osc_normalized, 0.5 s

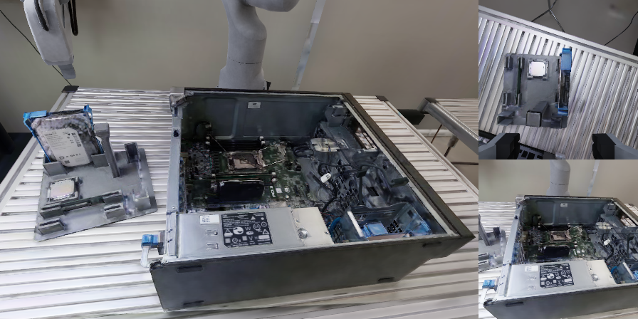R 416 -230 258, 1 0 -100, -75 -66 0, 57. Camera 765 150 477, -71 -11 -69, -26 96 11

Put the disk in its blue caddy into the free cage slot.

[0.046, -0.116, -0.128, 0.002, -0.006, -0.018, -0.46]
